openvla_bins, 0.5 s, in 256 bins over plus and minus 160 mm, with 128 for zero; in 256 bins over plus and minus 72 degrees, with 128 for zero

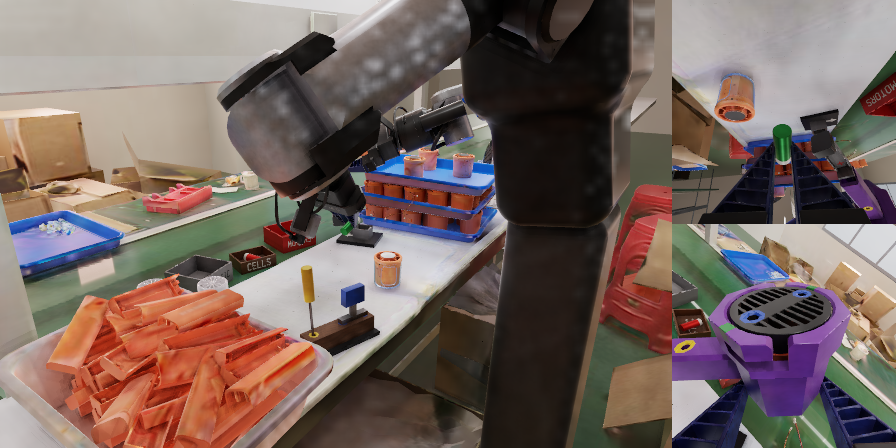R 9 -159 1149, -92 27 27, -2 -74 67, 68. L 27 -1 918, 30 61 73, -80 -25 54, 17. Camera 439, -1 -94 -34

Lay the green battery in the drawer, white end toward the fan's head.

123 125 134 129 130 131 65 96 72 173 147 87 93 0
